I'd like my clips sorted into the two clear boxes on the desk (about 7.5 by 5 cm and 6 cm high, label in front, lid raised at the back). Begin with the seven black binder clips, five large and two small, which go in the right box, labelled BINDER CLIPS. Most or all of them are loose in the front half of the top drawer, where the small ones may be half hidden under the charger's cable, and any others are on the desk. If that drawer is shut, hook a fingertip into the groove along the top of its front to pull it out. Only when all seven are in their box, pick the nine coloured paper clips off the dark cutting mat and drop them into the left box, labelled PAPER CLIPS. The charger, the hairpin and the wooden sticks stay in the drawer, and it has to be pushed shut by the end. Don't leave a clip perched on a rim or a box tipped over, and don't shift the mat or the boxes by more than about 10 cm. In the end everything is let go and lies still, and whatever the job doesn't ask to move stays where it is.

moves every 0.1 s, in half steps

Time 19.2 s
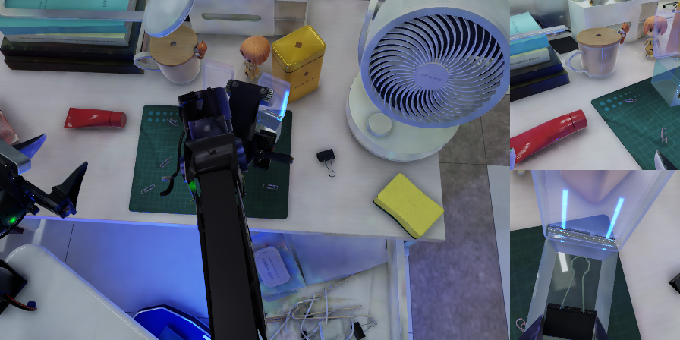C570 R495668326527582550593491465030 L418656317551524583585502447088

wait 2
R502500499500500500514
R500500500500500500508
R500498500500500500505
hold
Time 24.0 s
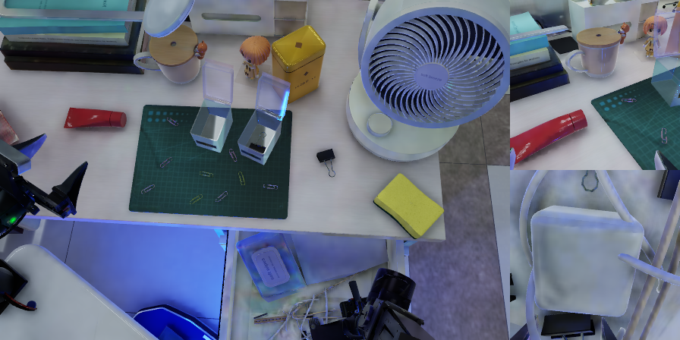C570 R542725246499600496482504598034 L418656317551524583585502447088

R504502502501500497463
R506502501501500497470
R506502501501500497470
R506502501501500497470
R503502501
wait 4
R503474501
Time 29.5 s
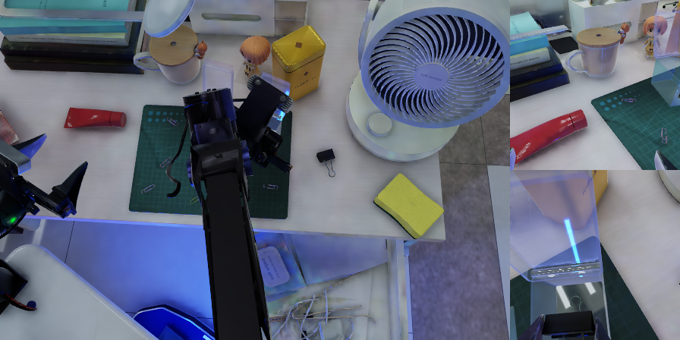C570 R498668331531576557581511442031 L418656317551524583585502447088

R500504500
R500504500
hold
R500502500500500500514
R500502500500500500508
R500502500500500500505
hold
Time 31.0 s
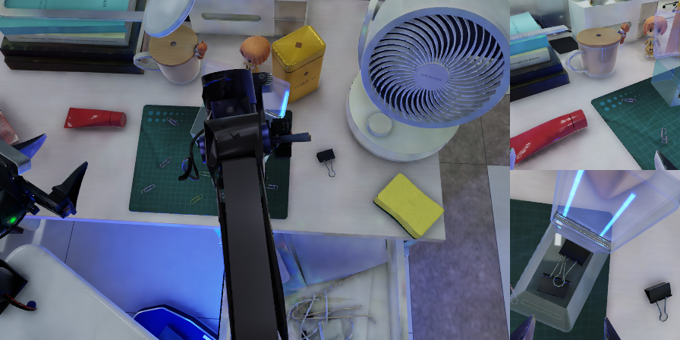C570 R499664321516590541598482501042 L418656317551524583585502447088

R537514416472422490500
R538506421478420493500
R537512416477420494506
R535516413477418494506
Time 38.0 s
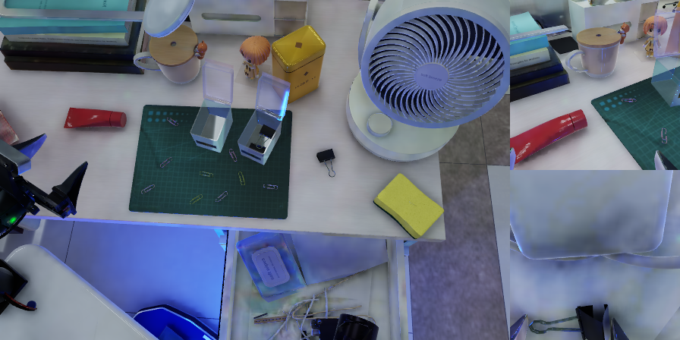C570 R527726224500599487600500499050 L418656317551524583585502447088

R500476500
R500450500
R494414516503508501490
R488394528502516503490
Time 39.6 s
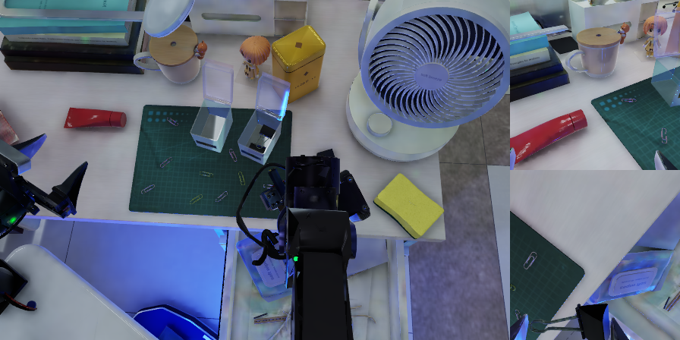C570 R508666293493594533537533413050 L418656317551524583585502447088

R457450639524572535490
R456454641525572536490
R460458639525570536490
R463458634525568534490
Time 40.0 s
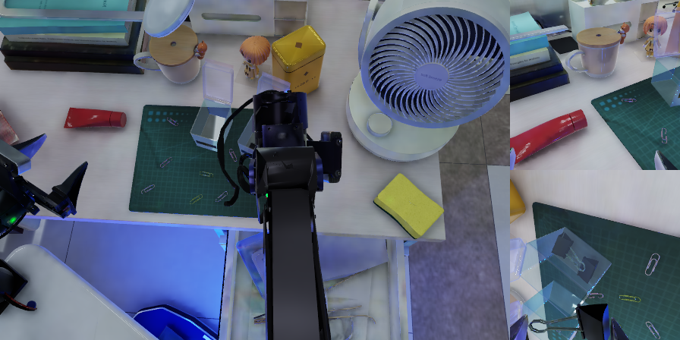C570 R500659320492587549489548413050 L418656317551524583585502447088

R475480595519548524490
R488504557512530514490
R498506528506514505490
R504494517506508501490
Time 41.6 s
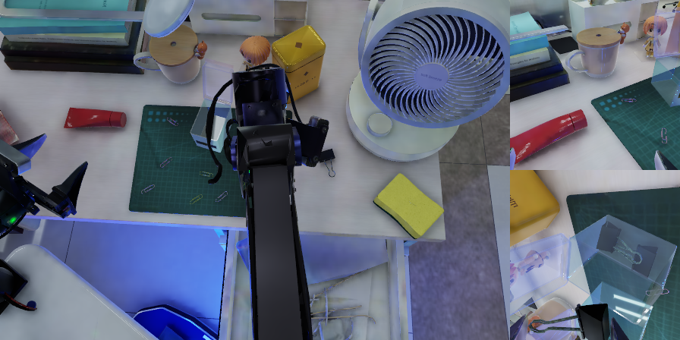C570 R496659331495582557470553420050 L418656317551524583585502447088

hold
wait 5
R498518501
R498536504
R498542504
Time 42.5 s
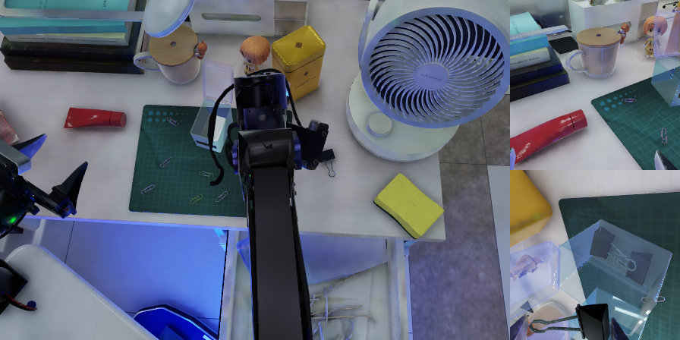C570 R497663331495582556470553420050 L418656317551524583585502447088

R499540506
R499530503
R501518502
R499510503
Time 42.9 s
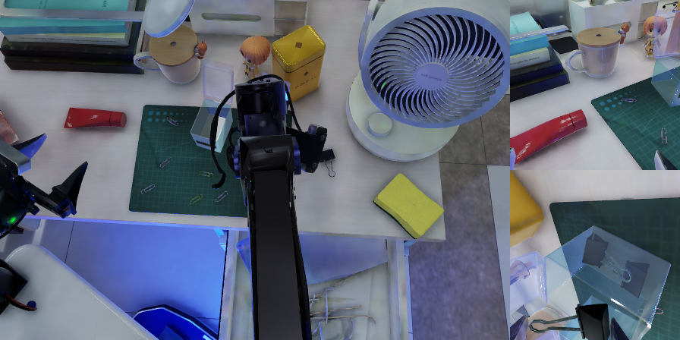C570 R497666331495582557470553421050 L418656317551524583585502447088

R500510500
R500510500
R500510500
R500508500
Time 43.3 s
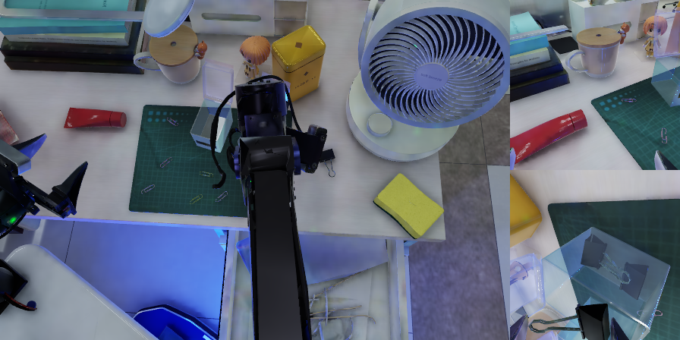C570 R497667331495582557470553420050 L418656317551524583585502447088

R500504500
hold
hold
R500500500498502501514
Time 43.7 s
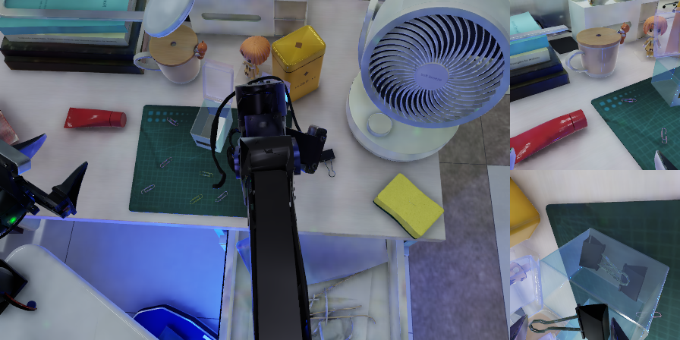C570 R497667331495582556470553420051 L418656317551524583585502447088

R498500501498502501508
R500500500498502501505
hold
R501490494502488492500
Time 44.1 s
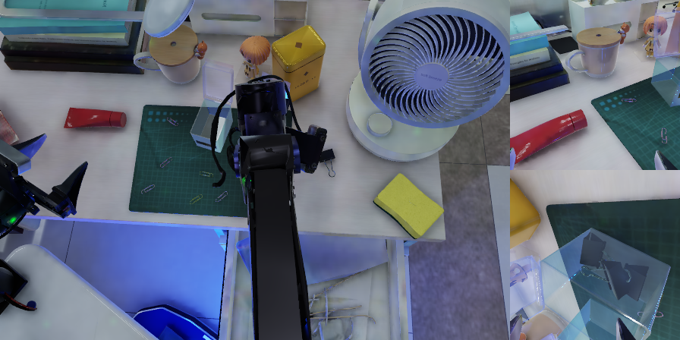C570 R497667331495583556470552420058 L418656317551524583585502447088

R500480493503476483500
R500474490507456471500
R502468492511442463500
R506472491513434459500
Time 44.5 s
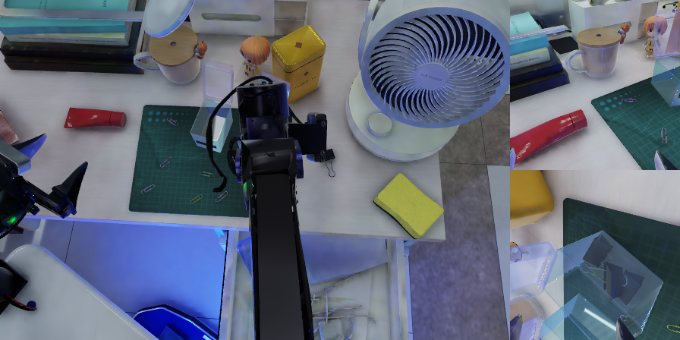C570 R497665329494582557503557418058 L418656317551524583585502447088

R512476492514432457500
R519478492516432455500
R522482493517432454500
R526484492518432456500
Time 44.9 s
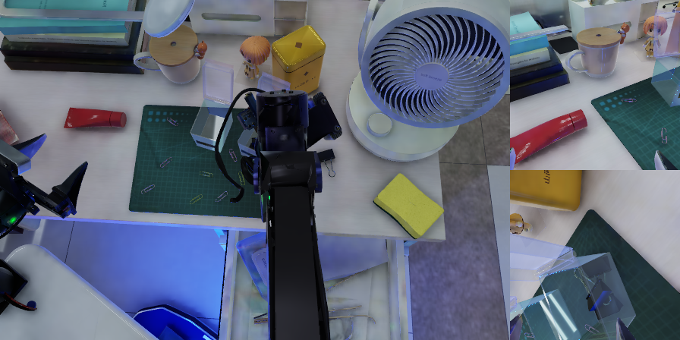C570 R502663326492580560550555433058 L418656317551524583585502447088

R528484491520432455500
R528484491520432455495
R527482494520432455495
R529488490520432455495
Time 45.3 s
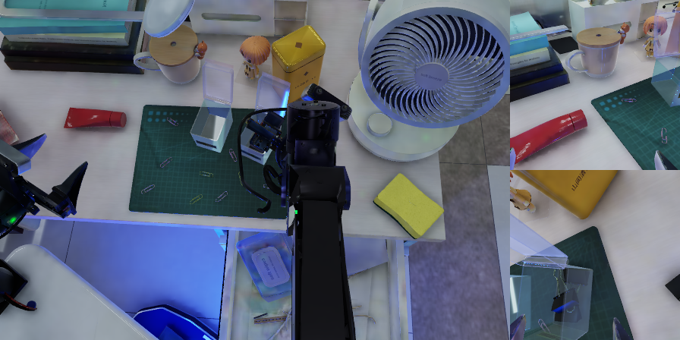C570 R508663324488577563585541466053 L418656317551524583585502447088

R534494486520434455500
R550510481522434454500
R564524476522434454500
R569542477519444460500
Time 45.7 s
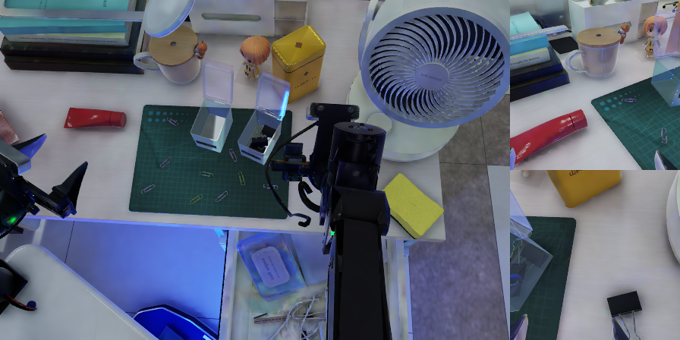C570 R520668319484575564598517504051 L418656317551524583585502447088

R565552482519452468500
R533548502514468481500
R505544514509482492500
R487520516506490498500
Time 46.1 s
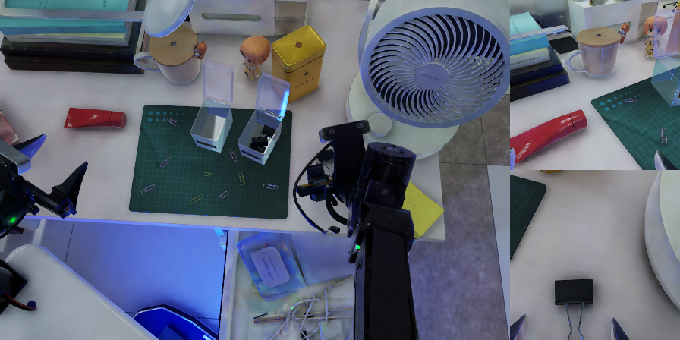C570 R528678318483573566598505520051 L418656317551524583585502447088

R488502511506494501500
R492494506504496502500
R492494506
R492494503
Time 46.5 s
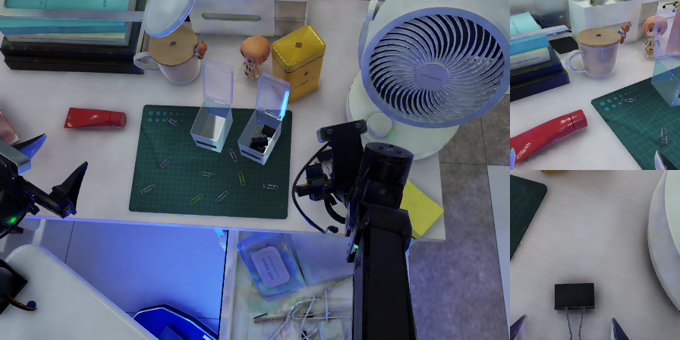C570 R528678318482573566598504521051 L418656317551524583585502447088

R492494503
R492496503
R497496502
hold
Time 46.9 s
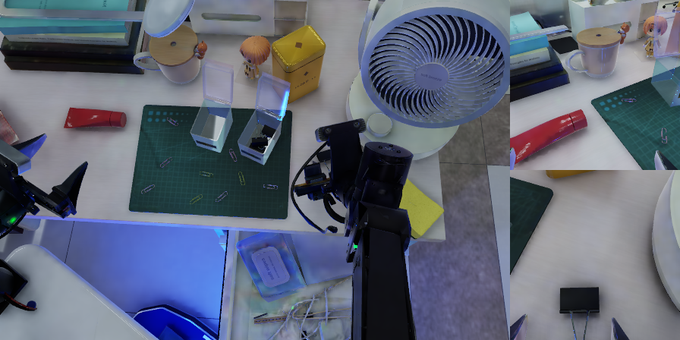C570 R527678318481572567597505522051 L418656317551524583585502447088

hold
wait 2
R501502509500516500500
R503506515499532498500
R504518519499526498500
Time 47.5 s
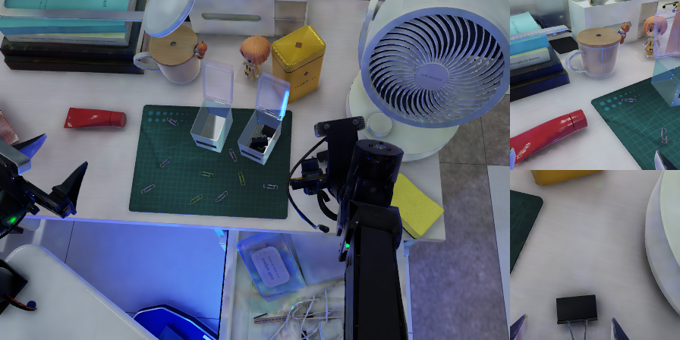C570 R526678321487572569599504514051 L418656317551524583585502447088

R502532518498514501500
R506532513498506501500
R506522508
R505508507502504499460
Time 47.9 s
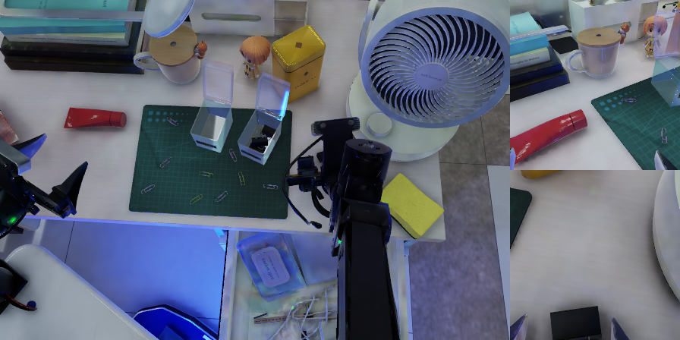C570 R526683323489572568599505511043 L418656317551524583585502447088

R505504504501504497460
R506502501499502498464
R507504500499502498470
R504504499500502500470
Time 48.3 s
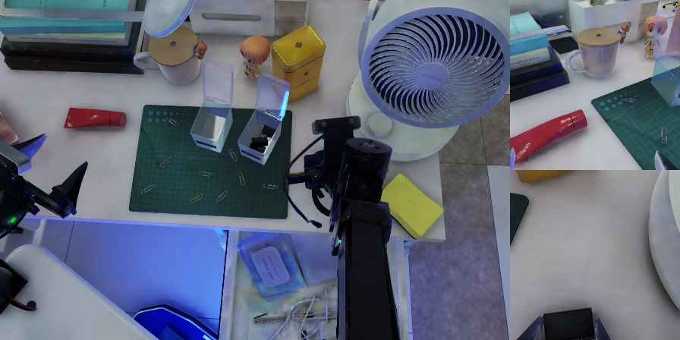C570 R526682323490572569599504510031 L418656317551524583585502447088

R502506499498502501470
R502504499
R502504499
R502504499
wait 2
R504482488499502498490
R504464478500504500490
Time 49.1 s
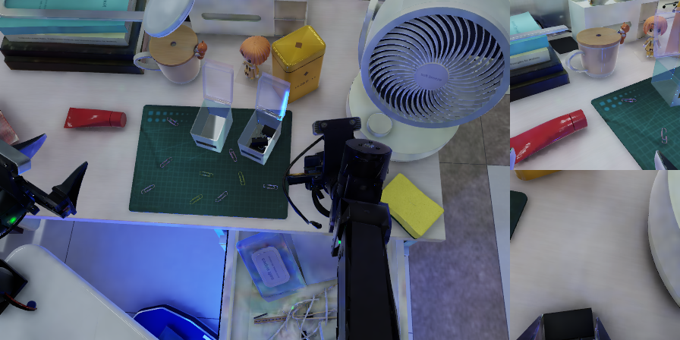C570 R526682322490573568599505509031 L418656317551524583585502447088

R490436468497526507490
R477412467500546510490
R439404479503560515490
R409410487504566519490
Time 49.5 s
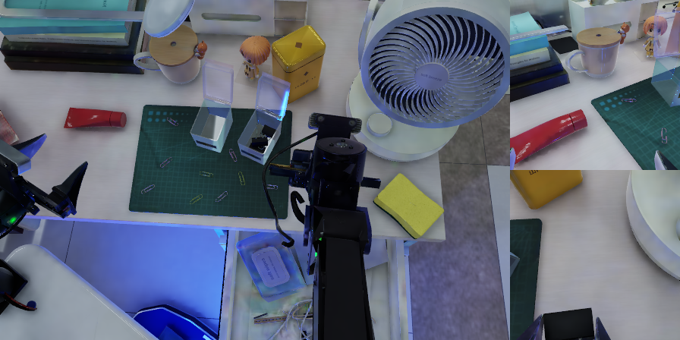C570 R522669317504573569599509486031 L418656317551524583585502447088

R401432522506568520490
R408446553510570518490
R427468570510566515490
R439490566509560513490
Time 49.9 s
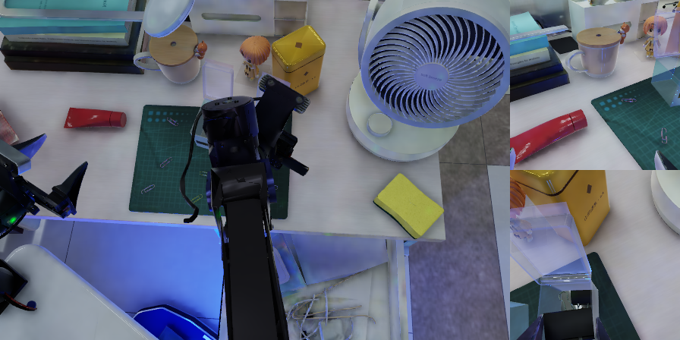C570 R499658329525570567582522447031 L418656317551524583585502447088

R471510539507544510490
R499524513506532505490
R514514503504518502490
R509498503504508499490
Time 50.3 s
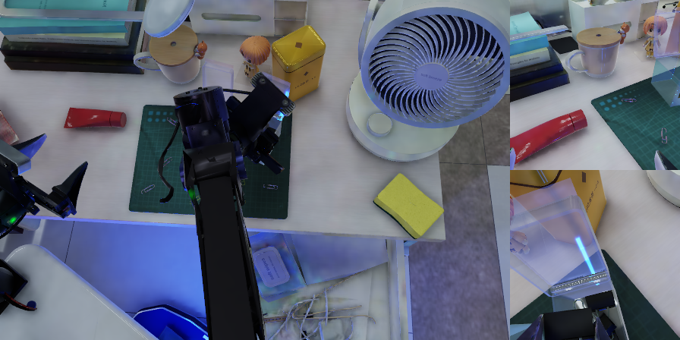C570 R497663333534570563571525434031 L418656317551524583585502447088

R505486504
R505486504
R505486504
R505486504
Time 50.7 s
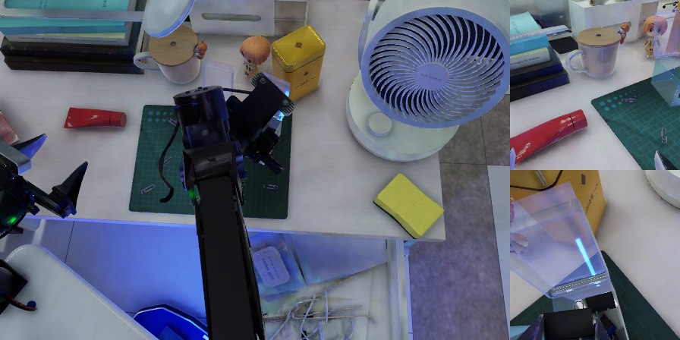C570 R497662333534569563570526434031 L418656317551524583585502447088

R504488502
R503492501
R502494499
R502494499
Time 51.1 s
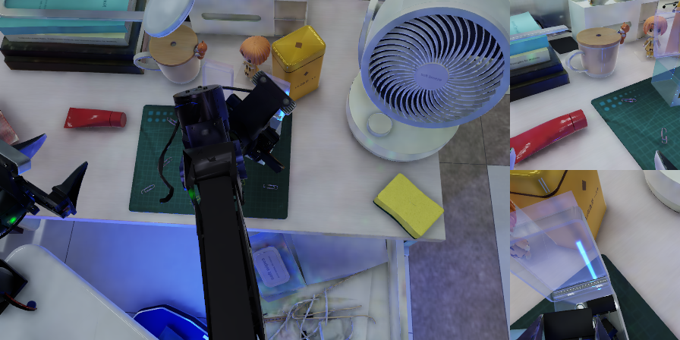C570 R497662333535569564570526434031 L418656317551524583585502447088

hold
hold
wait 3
R500518500
R502534499500502500490
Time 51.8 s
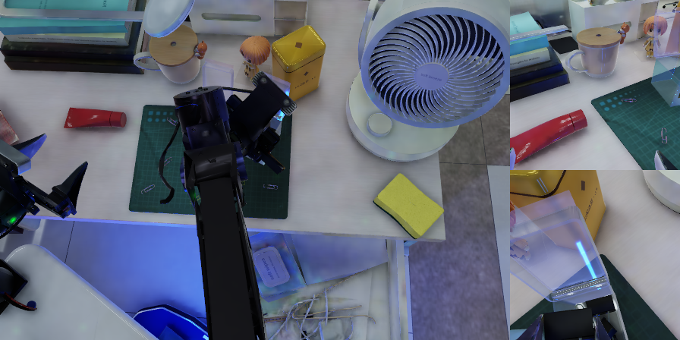C570 R498663333535568564570526434031 L418656317551524583585502447088

R500542500
R498542501
R498530501
R500518500
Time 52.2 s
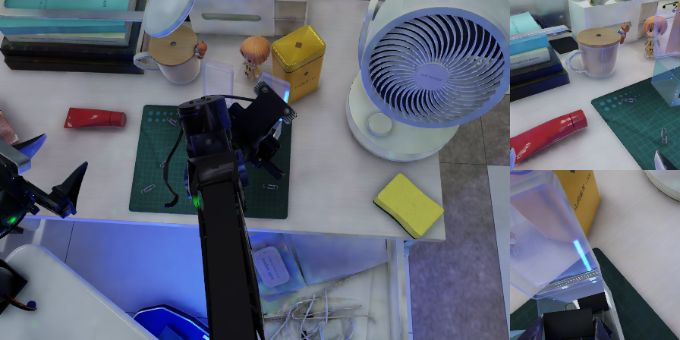C570 R498667333535568564570526433031 L418656317551524583585502447088

R498510501
R498510501
R498510501
R498510501
R498508501
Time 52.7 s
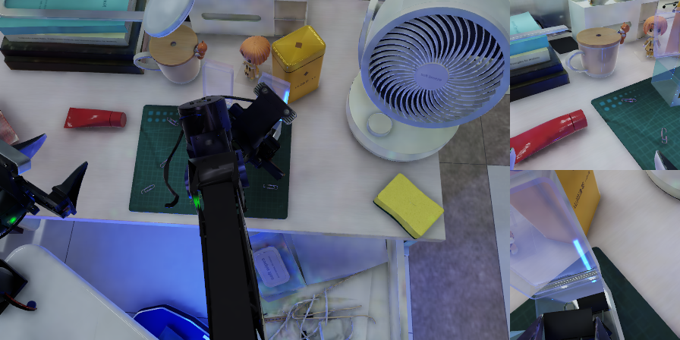C570 R498668333536568564570526433031 L418656317551524583585502447088

R500504500
hold
hold
R500500500500500500514
R500500500500500500508
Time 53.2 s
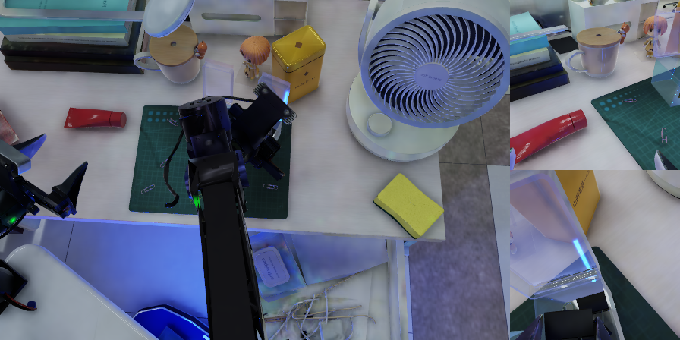C570 R498668333536568564570526433036 L418656317551524583585502447088

R500500500500500500505
hold
R495478493487496502500
R491458484475494503500
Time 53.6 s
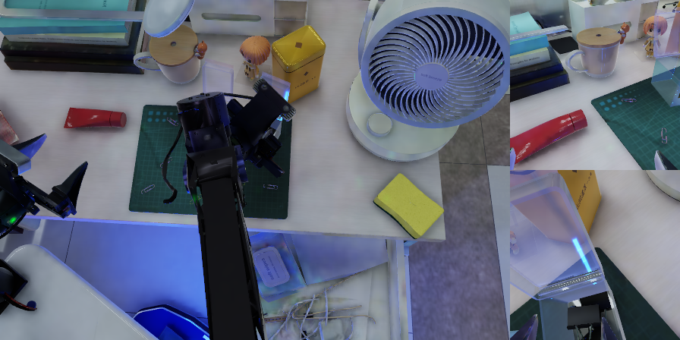C570 R497665333535570562570524433038 L418656317551524583585502447088

R494478438463486506508
R501516395452482508508
R509540368455482509510
R509538361465484509506
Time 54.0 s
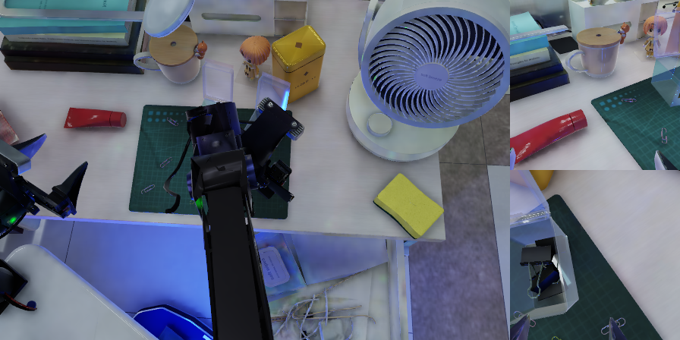C570 R499667313527586544575510434050 L418656317551524583585502447088

R508538363470484509509
R506538367472484509506
R508542366472484512508
R509544368472484512505
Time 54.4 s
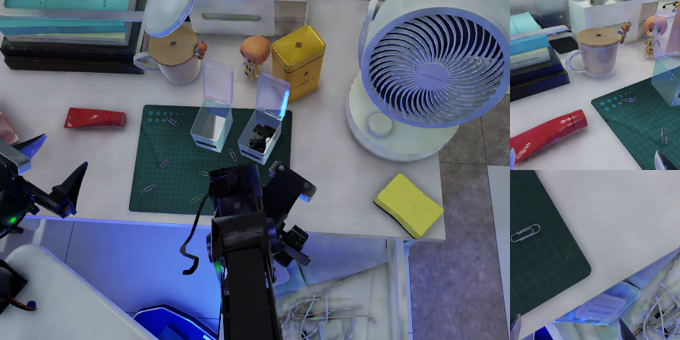C570 R502675287520594529579502439060 L418656317551524583585502447088

R510552370470484513506
R508558371470482513500
R508566373469482514500
R509568375470482516500
